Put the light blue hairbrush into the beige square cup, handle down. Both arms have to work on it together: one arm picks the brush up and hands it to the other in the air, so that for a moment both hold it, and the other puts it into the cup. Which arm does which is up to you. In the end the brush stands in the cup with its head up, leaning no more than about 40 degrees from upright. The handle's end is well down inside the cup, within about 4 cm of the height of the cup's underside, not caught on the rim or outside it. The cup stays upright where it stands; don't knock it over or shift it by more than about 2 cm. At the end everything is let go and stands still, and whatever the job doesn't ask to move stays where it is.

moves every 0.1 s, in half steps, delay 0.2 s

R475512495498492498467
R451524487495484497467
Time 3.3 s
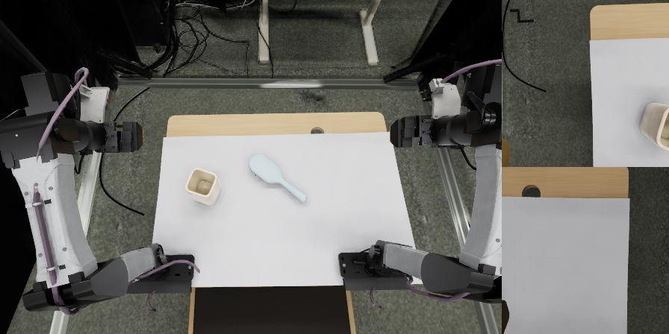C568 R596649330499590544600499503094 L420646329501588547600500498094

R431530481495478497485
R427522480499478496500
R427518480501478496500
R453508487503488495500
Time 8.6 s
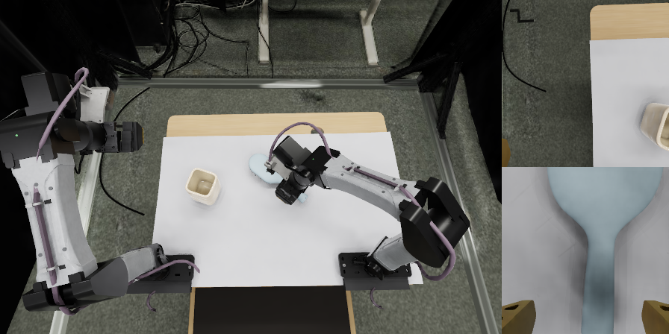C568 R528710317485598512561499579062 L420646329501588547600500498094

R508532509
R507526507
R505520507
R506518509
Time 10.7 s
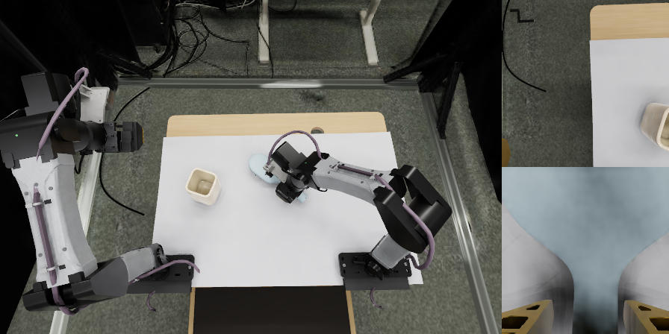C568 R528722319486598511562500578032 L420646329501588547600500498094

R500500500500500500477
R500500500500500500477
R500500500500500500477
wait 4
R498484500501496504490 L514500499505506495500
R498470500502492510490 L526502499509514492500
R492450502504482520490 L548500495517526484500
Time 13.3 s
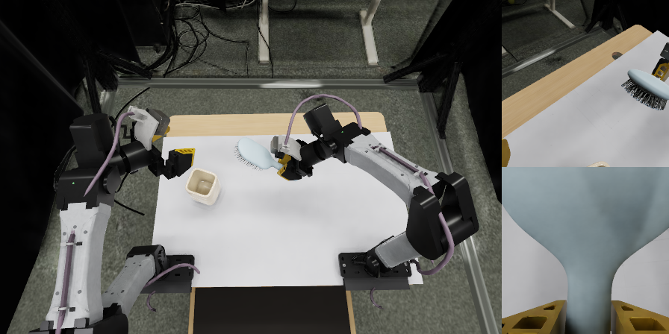C568 R518692325429570490504517598023 L460649328569546556568484429094

R456406513511462549490 L573492468515542473500
R463420509512470540490 L551496470506532478500
R471432508511478535490 L543496471503528483500
R476440505510484529490 L541496478503526485500
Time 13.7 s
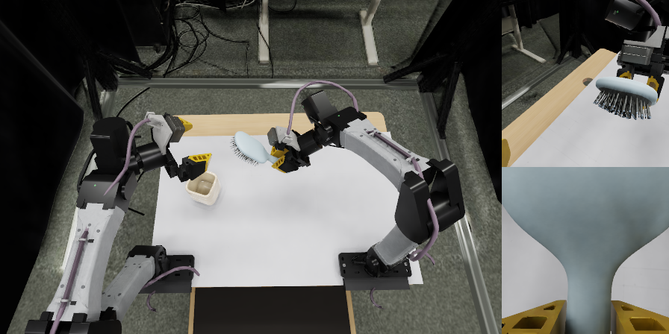C568 R513684327421557478484516597023 L471649327584530546551490415094

R481444506507486525490 L539498480503524485500
R483448505506488521490 L531504482500520488500
R485452507506490519490 L525504483498518488500
R487456507505494515490 L523502483500516490500
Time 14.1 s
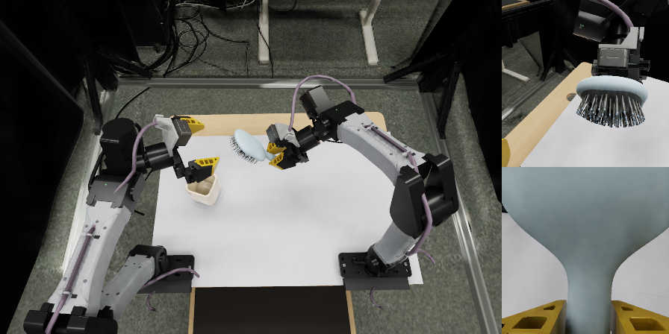C568 R511680327418550473476512596023 L477648326590521538541492409094

R489460506505496513490 L524502485500516490500
R489462504502496512490 L523502483498516492500
R491464504502498512490 L520504486497516493500
R491464506502498512490 L514504487497512494500
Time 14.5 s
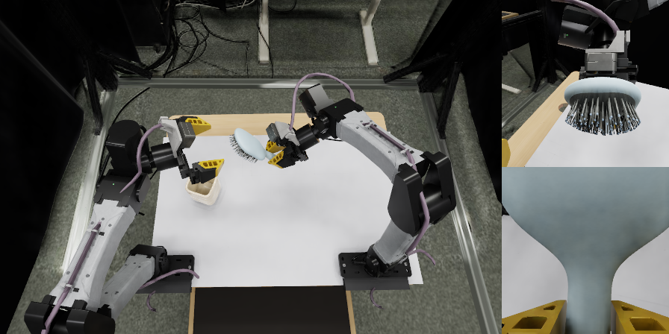C568 R510679327417549472473510596023 L480648325593516534535494406094

R493470503502498510490 L510504488495508497500
R494476503503498507490 L508502488495508497500
R498488498 L506500489497506496500
R500496498 L504500489497506496500
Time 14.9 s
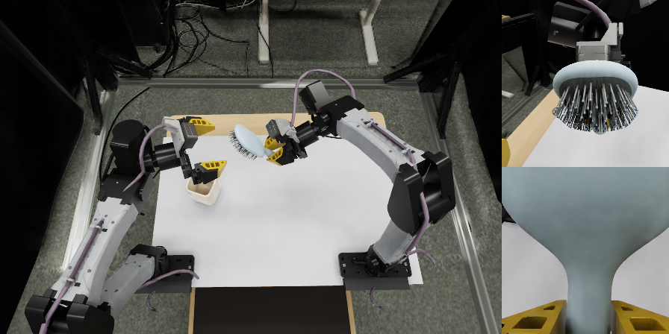C568 R509675328416545471472508596023 L481648325594515531532494405094

L504500489498506498500
L504498491
L503498493
L501498496
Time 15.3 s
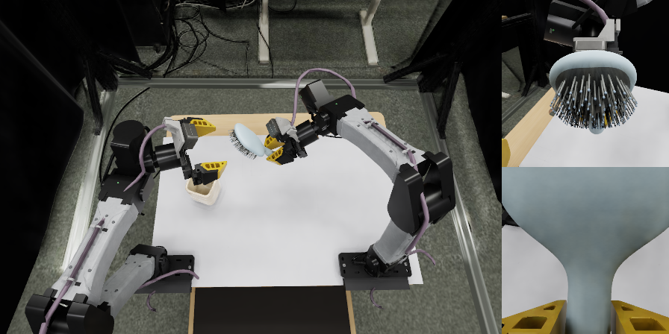C568 R509674328415544471471508596023 L482649324595514529530493405094

hold
hold
hold
hold
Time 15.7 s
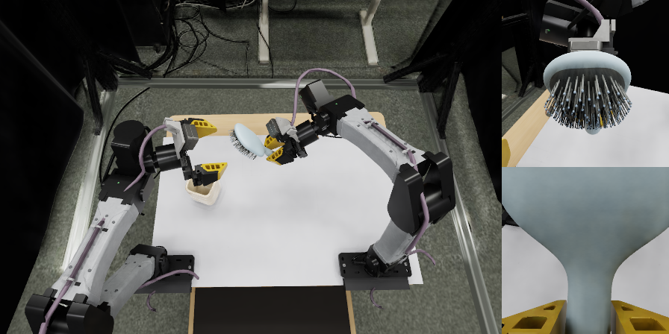C568 R509674328415544471471508595023 L482649323595514528529492405094

hold
L524500510
L548504517
L541508521
L536514530494490503500
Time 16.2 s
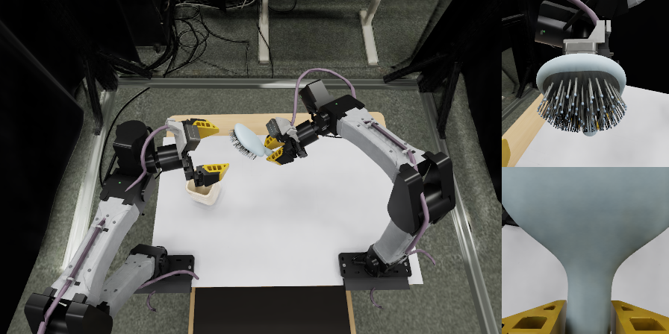C568 R509674328415544471471508595023 L485648323596514525526493404094

L535508532496488503500
L537506532498490502500
L531500533500488502500
L525492532502488500500
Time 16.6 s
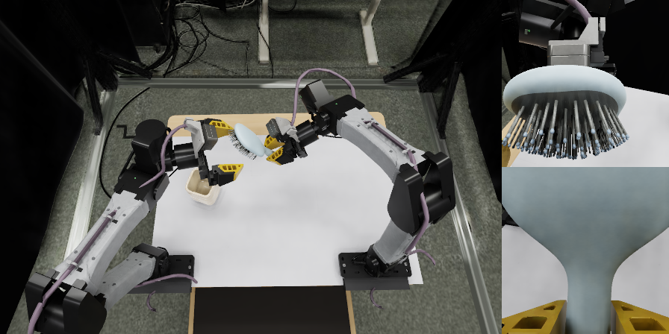C568 R509674328415544471471508595023 L492651324596515523524492403094

L520486531504490499500
L516484530504490499500
L517484527506492499500
L517482525506492497500
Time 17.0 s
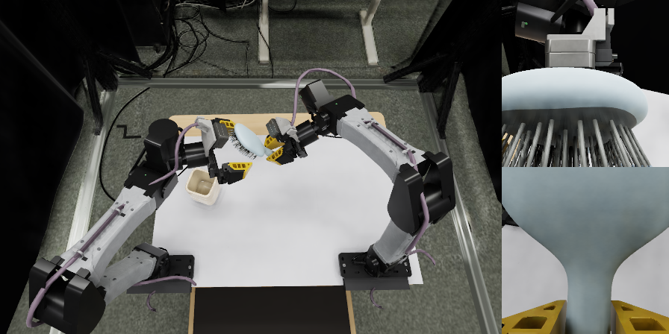C568 R509674328415544471471508595023 L497653325596517524526490404094

L517482525506492497500
L513484524504492499500
L508482521504492499500
L504480520506492499500
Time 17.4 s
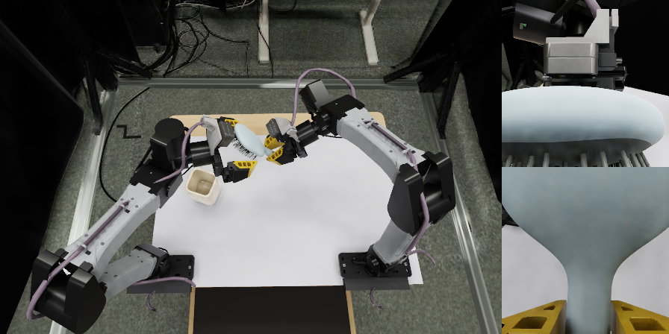C568 R509674328415544471471508595023 L500654326596517524526490404094

L501482518506494497500
L501482518506494497500
L501484518504494497500
L501488514
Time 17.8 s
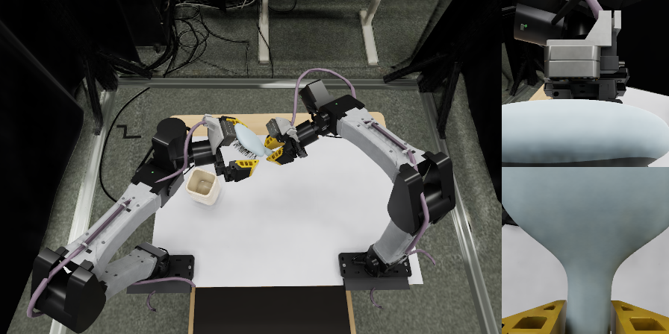C568 R509675328415544471471508596023 L500653327595517525527491404094

L500490510
L499494506
L500496502
L500500502
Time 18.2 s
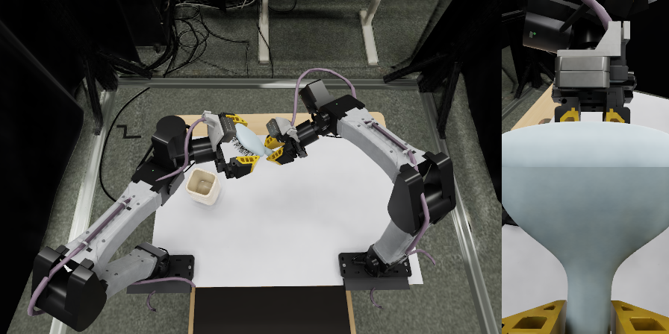C568 R509674328415544471471507596023 L500652329595516527529492405094

L500500500500500500460
L500500500500500500460
L500500500500500500460
L500500498500502500460
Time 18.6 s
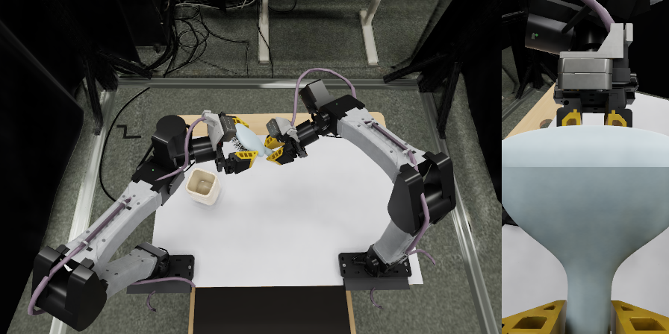C568 R509674328415544471471507596023 L500652329595515528529492405072

L500500498500500500460
L500500498500502500460
hold
hold
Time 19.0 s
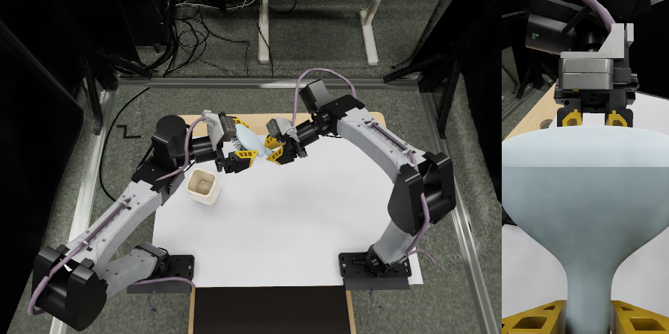C568 R509674328415544471471507596023 L500652329595515528529492405070

hold
hold
R500500500500500500538
R500500500500500500538
R500500500500500500528
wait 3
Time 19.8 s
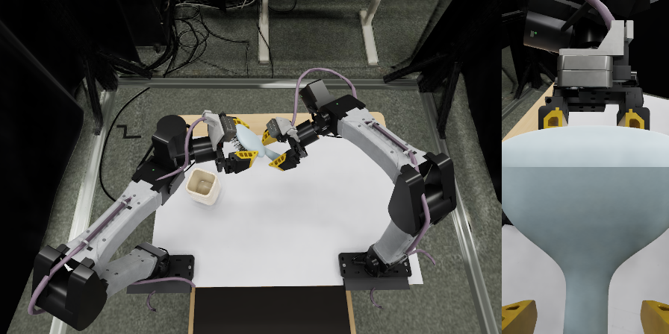C568 R509674328415544471471507596060 L500652329595515527529491405070

hold
R522492508500502500500
R542478516500506500500
R557458530507510503500 L483494497499498506490
R557440534513514506500 L468492492498496513490
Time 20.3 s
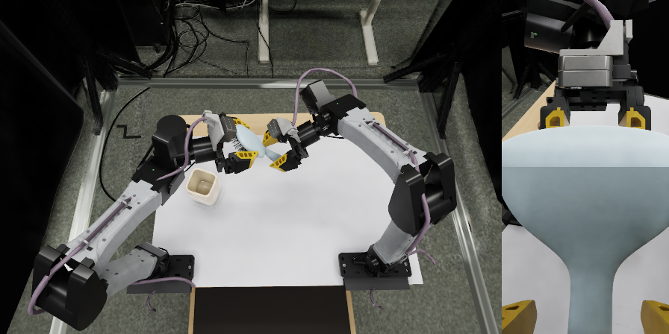C568 R511674327416545471472510596060 L501652329595516527528491404070

R554434528516514507500 L457480490505496513490
R546426526513514506500 L440464485513496516490
R542424527511514504500 L430462483512496520490
R536426526511514504500 L427466481514496522490
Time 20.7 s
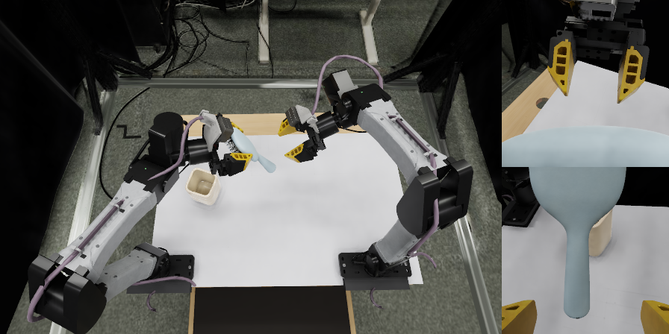C568 R520666332413545479480507598060 L496654327593526527532485406070

R530436521509512504500 L427468481517498525490
R525446515507512503500 L421474481516500528490
R519460513502510502500 L432476487517502525490
R512476508500506500500 L439478491519504525490
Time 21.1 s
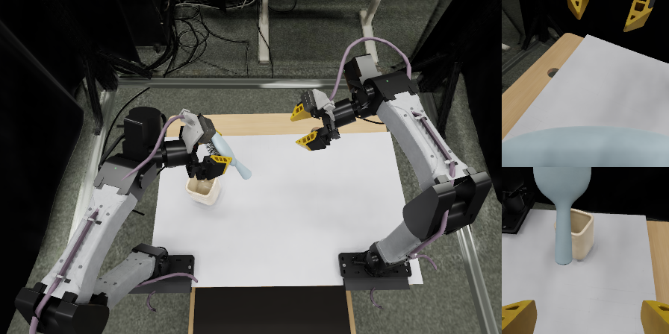C568 R526654336411545488487501599060 L483651323586542529538484409070

R507488505 L446486492517504523490
R505496505 L451494497512502522490
R503498506 L457500500512502518490
R503500506 L464504503509502517490
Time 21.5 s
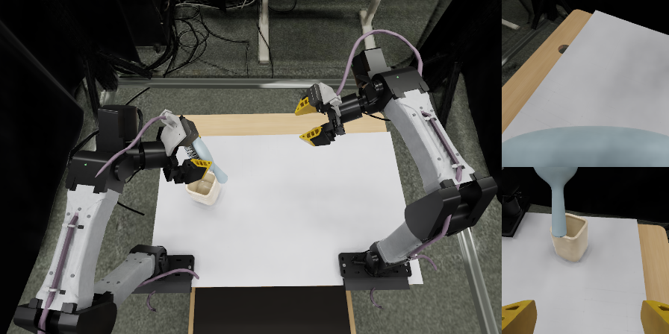C568 R528650336411544491489499599060 L472648320580552530541490409070

R503500506 L468506504507502515490
R503500506 L474506503507500513490
R503502504 L476506503504500511490
R501504504 L476504501502500510490
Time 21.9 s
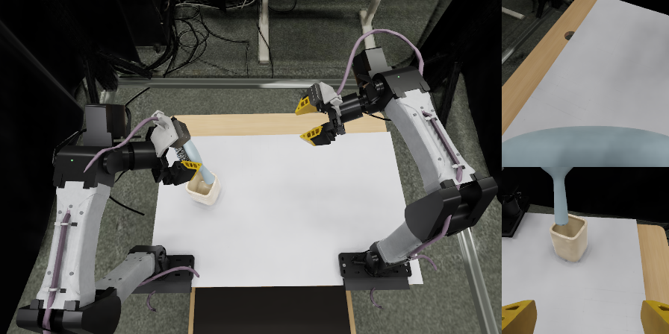C568 R528650337411544491490499599060 L467648319576557531541495409070

R500504502 L476504503502500510490
R500504502 L478506502504500509490
R500504502 L484506501503500507490
R500504502 L490506502
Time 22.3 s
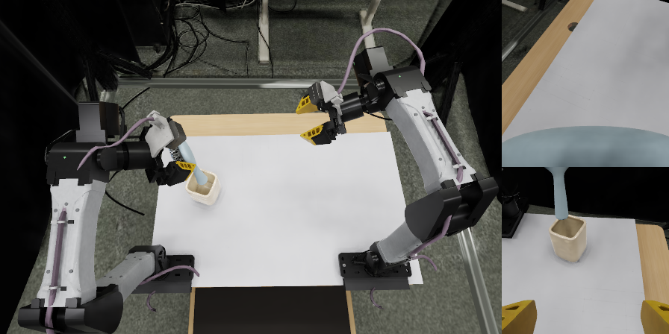C568 R528649337411544492490499600060 L463648319573561531541497409070

R500504502 L492506502
R500504502 L494506501
R498504502 L494504501
R498504502 L494504501
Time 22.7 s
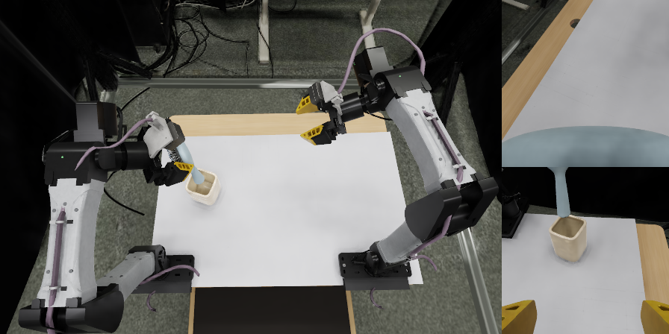C568 R528649337411544492490499600060 L463648319572562532541499409070

R498504502 L496504501
R498504502 L498504502
R498504502
hold
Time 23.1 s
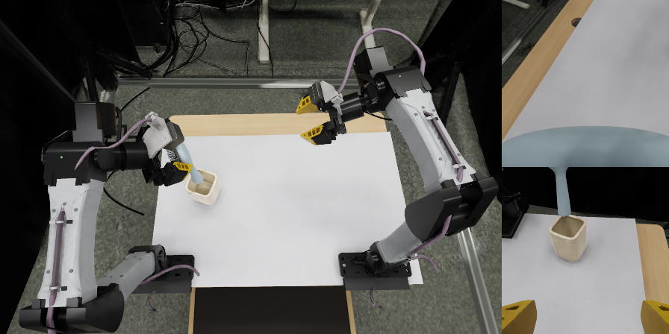C568 R528650337411544492490500600060 L462648319572562532541499409070

hold
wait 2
L507528505498500502490
L514552510497500505490
L524580508490498512490
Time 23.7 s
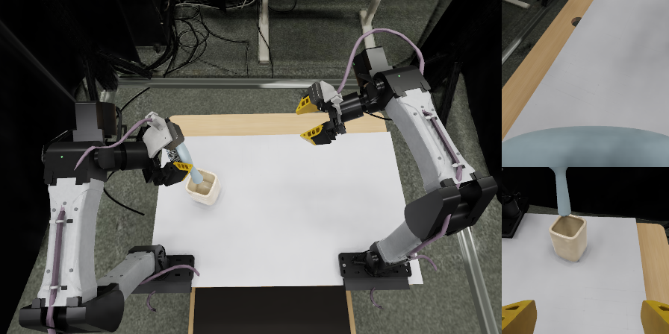C568 R528650337411544491491500600060 L462648320571562532541500409070

L529588503485498515490
L520568498486496513490
L514572499487494515490
L515578501487494517490
